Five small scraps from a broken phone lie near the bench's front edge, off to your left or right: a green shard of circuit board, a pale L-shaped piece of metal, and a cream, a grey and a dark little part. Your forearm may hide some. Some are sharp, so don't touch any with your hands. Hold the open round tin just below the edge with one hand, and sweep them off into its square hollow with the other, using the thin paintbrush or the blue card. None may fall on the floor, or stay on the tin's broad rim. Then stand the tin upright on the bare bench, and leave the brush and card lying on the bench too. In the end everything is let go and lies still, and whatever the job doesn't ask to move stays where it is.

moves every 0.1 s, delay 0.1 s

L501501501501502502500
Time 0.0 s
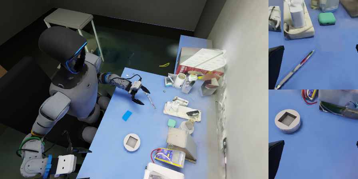C555 R463644263583556509509504400082e402641282 L524670350585530458455501411082e445663385

L503502502501504503500
L506505504503508507491
L509508507505511509491
L510511509507513512489
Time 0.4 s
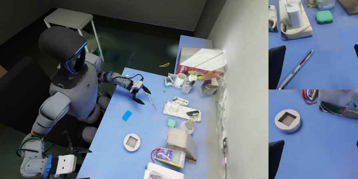C555 R463644263583556509509504400082e402641282 L525671350579536451447502415074e450662388

L510513510507514513493
L510513510508514513490
L511513511508513513493
L511511511508512512490
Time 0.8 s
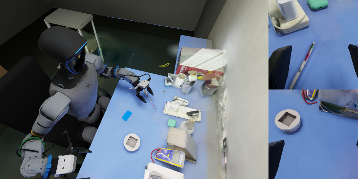C555 R463644263583556509509504400082e402641282 L529674353563551442431501427061e461658394

L509510509508512511493
L506508508506509508500
L506506507505506506493
L507504506504506504493
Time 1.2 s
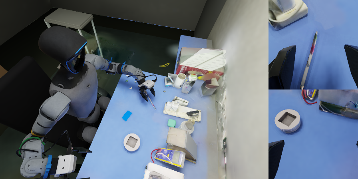C555 R463644263583556509509504400082e402641282 L531678355548563439422499437052e470653398

L509502507505506504500
L509502508505505503500
L508502508505504503500
L508501508505504502500
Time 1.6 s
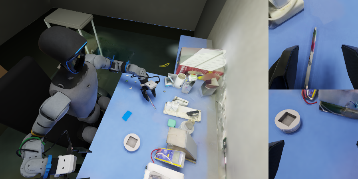C555 R463644263583556509509504400082e402641282 L532680355539568438417497445048e474650399

L508499508504502500500
L507497507
L507495506
L508494506500498498500
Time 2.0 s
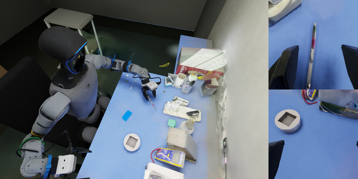C555 R463644263583556509509504400082e402641282 L532681355535571438415497448048e476648399

L508494506500498498500
L508494506500497497500
L506495505500498498500
L505496503
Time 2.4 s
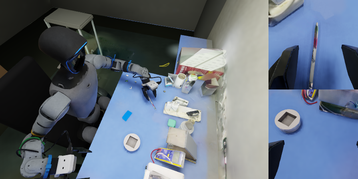C555 R463644263583556509509504400082e402641282 L533680357537570439416498446048e476648399

L502498501
hold
hold
hold
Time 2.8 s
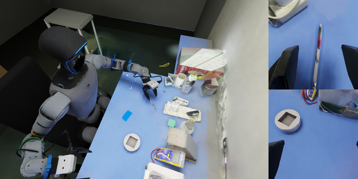C555 R463644263583556509509504400082e402641282 L534680357537570439416498446048e476648399

hold
L500508499501501500492
L501515497503503501492
L501529494504505502486
L500536492505507503490
L499531494504506503495
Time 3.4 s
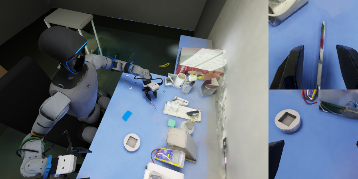C555 R463644263583556509509504400082e402641282 L535687356534572440414499449032e478649397

L498525496503504502500
L498523496502503502500
L498518496
L498513497
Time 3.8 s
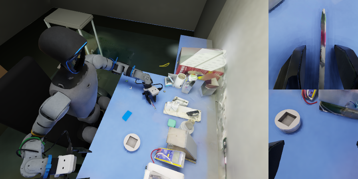C555 R463644263583556509509504400082e402641282 L535694355531575441412499452032e479650394

L498507497500501500491
L497505497500501501491
L495505497500501502495
L495505497
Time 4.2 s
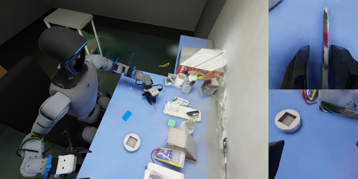C555 R463644263583556509509504400082e402641282 L536695355532574441412500453024e479650393

L495505497
L495505498
L496505498500501502476
L496505498500500502476
L496505500500500502490
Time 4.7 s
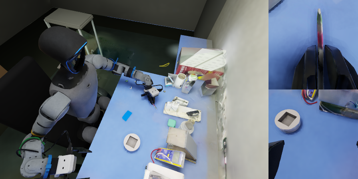C555 R463644263583556509509504400082e402641282 L536695355531574440411500454009e479650393

L496504500501500502492
L496504500501500502492
L496505500501500502492
L497499499
L497494499
L497485499
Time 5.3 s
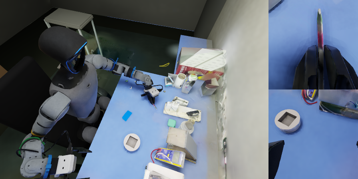C555 R463644263583556509509504400082e402641282 L535695354531575441412499453009e479650393

L499477501
L502479499
L503485497497500498492
L504490497497500497492
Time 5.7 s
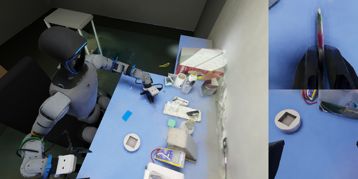C555 R463644263583556509509504400082e402641282 L534692355528577443412498453009e479649395

L505491498497500497492
L505491498498500498492
L504491498498500498492
L504494499
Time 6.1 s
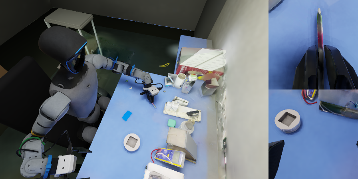C555 R463644263583556509509504400082e402641282 L534690355529576442412498453009e479649395

L503495499
L502498500
hold
hold
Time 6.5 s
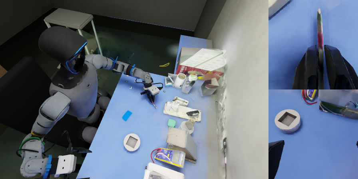C555 R463644263583556509509504400082e402641282 L535689355530575441412498453009e479649396

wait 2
L499500508499498499492
L498499516499496499492
L496498528497494498492
L496496534496492497492
L497495534496492497492
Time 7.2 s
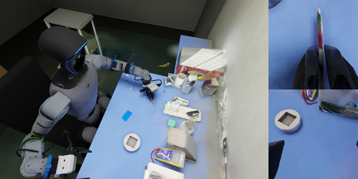C555 R463644263583556509509504400082e402641282 L533690364534574442415498447009e475648400

L498493534496491496492
L497494536496491496492
L497495537496491497492
L498496538496490496492
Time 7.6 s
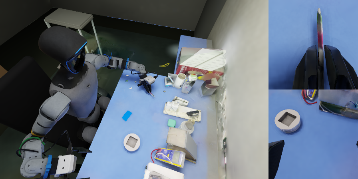C555 R463644263583556509509504400082e402641282 L531689377544570443422499438009e468648405

L497500541496490497492
L497501532497492498492
L499506522499495498492
L498514515499496499492
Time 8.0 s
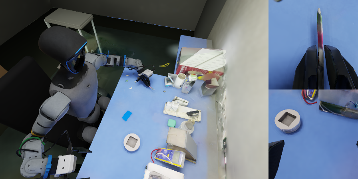C555 R463644263583556509509504400082e402641282 L531689387551566445428499431009e464648407

L497518511
L496518506
L494513502
L491511500502500502492
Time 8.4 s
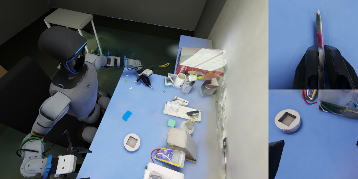C555 R463644263583556509509504400082e402641282 L532692389554564445430499429009e464649406

L487509495502500503492
L485507491502501503492
L478505483
L474504477
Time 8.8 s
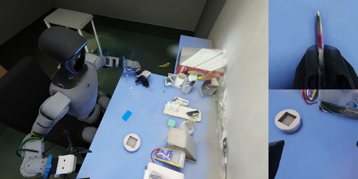C555 R463644263583556509509504400082e402641282 L527694387553566447430499429009e460650406

L478502479
L486500485
L492500492
L493501495
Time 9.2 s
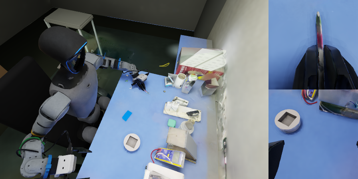C555 R463644263583556509509504400082e402641282 L522694381553566446429499430009e455651407

L496501500
L498501503
L500495506
L503490510
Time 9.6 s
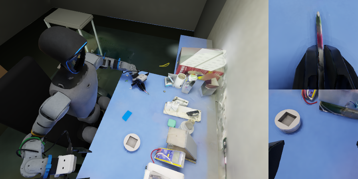C555 R463644263583556509509504400082e402641282 L523693381553566446429499429009e454650407

L498491518500493501492
L492494524499487500492
L488496529499482500492
L490495529499482499492
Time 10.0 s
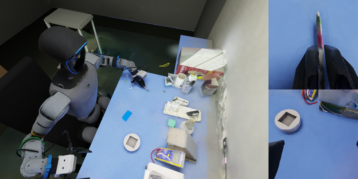C555 R463644263583556509509504400082e402641282 L521690388559566453438499421009e452649408

L493495523499486499492
L493497519499488499492
L493498517500490500492
L492500516500491501492
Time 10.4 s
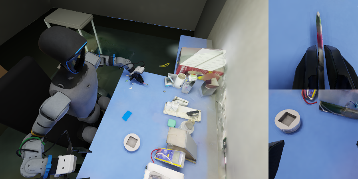C555 R463644263583556509509504400082e402641282 L520688395567564462451499413009e446649408

L493500514500492501492
L492501511500493501492
L493501509500495501492
L493502508500496501492
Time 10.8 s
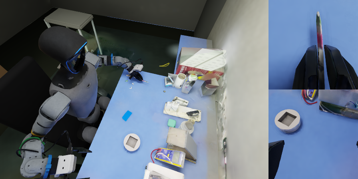C555 R463644263583556509509504400082e402641282 L519687399570564467458499409009e444649408

L493502509500495501492
L492502510500494501492
L493502508500496502492
L494503505
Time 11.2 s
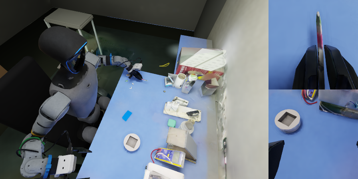C555 R463644263583556509509504400082e402641282 L518687401572563470463499407009e442649407

L495503503
L495503502
L495503502
L495503502
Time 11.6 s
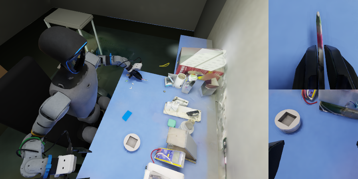C555 R463644263583556509509504400082e402641282 L518687401571563470463498407009e442649407

L496502502
L498501501
hold
hold
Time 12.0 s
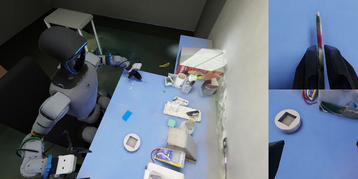C555 R463644263583556509509504400082e402641282 L517688402571564471464498407009e442649408

hold
L500502500499501497492
L500504500498501495492
L500509501498501494492
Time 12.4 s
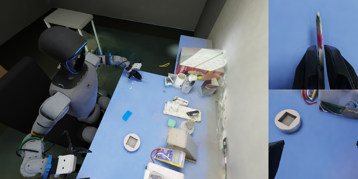C555 R463644263583556509509504400082e402641282 L517687402573561470463498407009e441649407

L499512500499501495492
L499511500500502497492
L500510499
L499510499500501499492
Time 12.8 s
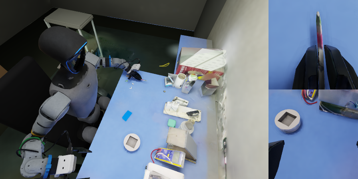C555 R463644263583556509509504400082e402641282 L517690402576557468463498407009e441651405

L499509499
L498508498
L498509498
L498510498
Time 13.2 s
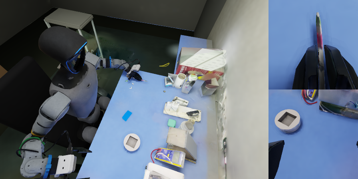C555 R463644263583556509509504400082e402641282 L518691402577556468463499407009e441652405

L498510498
L497508498
L497506498
L497506498
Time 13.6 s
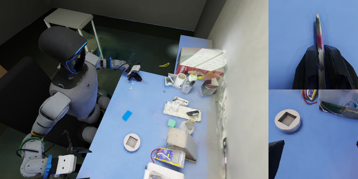C555 R463644263583556509509504400082e402641282 L518692402577555468463499407009e442652404

L497506498
L497505498
L497504498
L498503499
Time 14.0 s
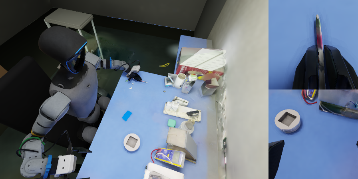C555 R463644263583556509509504400082e402641282 L517693402576556468462499407009e442652404

hold
hold
hold
hold
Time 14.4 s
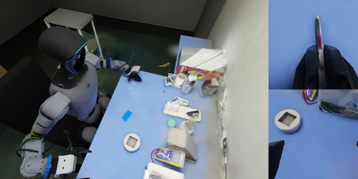C555 R463644263583556509509504400082e402641282 L517694402576557468462498407009e441653404

L500498498499501497492
L501497496498501494492
L501495493497502493492
L500494492498501494492
L498494489499501496492
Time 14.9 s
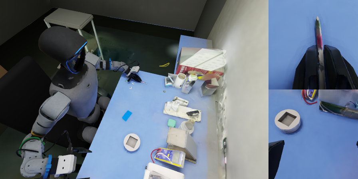C555 R463644263583556509509504400082e402641282 L517693400579551465461498408009e440653402

L496495485
L494496477
L491496470
L490496466
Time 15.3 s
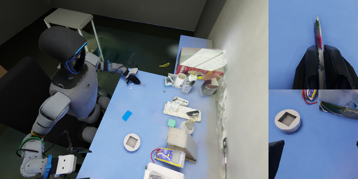C555 R463644263583556509509504400082e402641282 L514693393579550465461497408009e436654400

L491495467
L492496467
L491496467
L492497474
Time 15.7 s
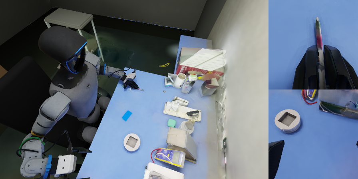C555 R463644263583556509509504400082e402641282 L510693382580550465461498408009e432655396

L494497481
L498497488
L499497491
L500496496
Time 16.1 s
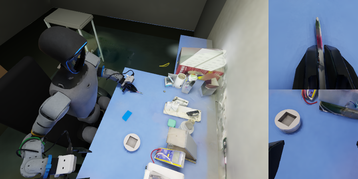C555 R463644263583556509509504400082e402641282 L509693378579550465461498408009e430655394

L502494500
L503489504
L505483508
L507484519499499499492
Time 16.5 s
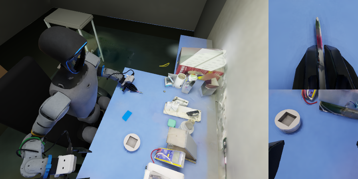C555 R463644263583556509509504400082e402641282 L509691380579550466461500408009e430654396

L510488530
L510492533499497499492
L510494536498496498492
L511493538498496497492
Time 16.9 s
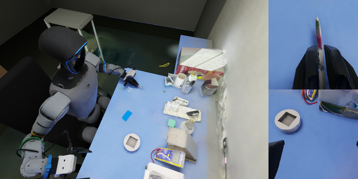C555 R463644263583556509509504400082e402641282 L512688390580551467463499407009e433653399

L512493542499496498492
L508493529499497498492
L508493526499497498492
L508493526499498498492
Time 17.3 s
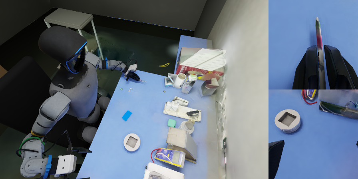C555 R463644263583556509509504400082e402641282 L514688401581550469466498406009e436652403

L509493529500498498492
L508493525499498498492
L506494520499498498492
L505494515499498498492
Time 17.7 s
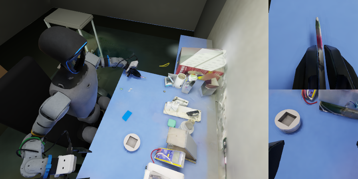C555 R463644263583556509509504400082e402641282 L516688409581550471467498405009e439651405

L505493512500498498492
L506493511500499497492
L506493511
L505493511
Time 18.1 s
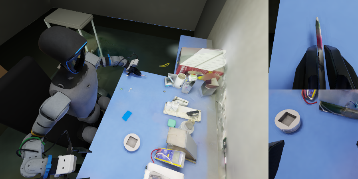C555 R463644263583556509509504400082e402641282 L517688412582550472468498405009e441651405

L505493511500499498492
L505493511
L505493508
L504493505
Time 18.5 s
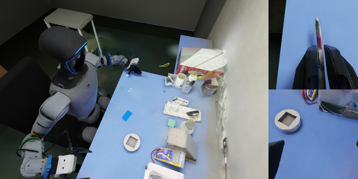C555 R463644263583556509509504400082e402641282 L517688415582550472469497405009e442650406

L504493503
L504492503
L504492503
L504493503
L503495501
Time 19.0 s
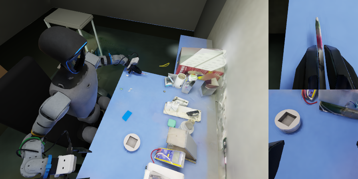C555 R463644263583556509509504400082e402641282 L518687416582549472469498405009e443650406

L501497501
L500498501
hold
hold
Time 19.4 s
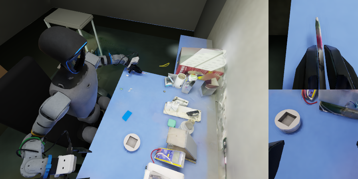C555 R463644263583556509509504400082e402641282 L518686416583548472469498405009e443650406

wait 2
L506501506500496500492
L512502511500492499492
L520507521500485500492
L523511528500481501492
L516511523501485502492
